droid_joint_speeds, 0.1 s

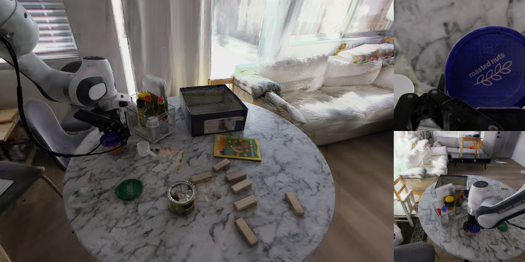R joints 9 30 4 -115 -5 146 9, 585 147 36, -1 0 -100, -13 99 0, 89. Camera 224 -507 569, 67 46 -58, 58 -82 1

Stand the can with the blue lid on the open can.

[0.00, 0.02, 0.01, 0.01, -0.01, 0.04, 0.00, 0.04]
